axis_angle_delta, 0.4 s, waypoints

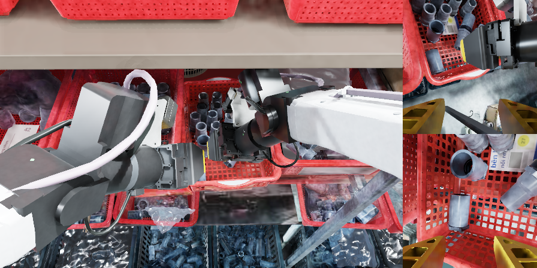R 368 -60 110, 26 39 -88, 17 -92 -36, 39. L 289 22 210, 48 -53 -70, -24 -85 47, 46. Camera 52 -5 617, 58 -1 -81, -1 -100 0

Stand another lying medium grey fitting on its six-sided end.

right position: 0.7 3.1 -4.5; rotation: 0.23 0.95 -0.21 11.7; gripper: 3.9
left position: -0.2 -0.1 -0.7; rotation: -0.21 0.98 -0.08 2.7; gripper: 4.7
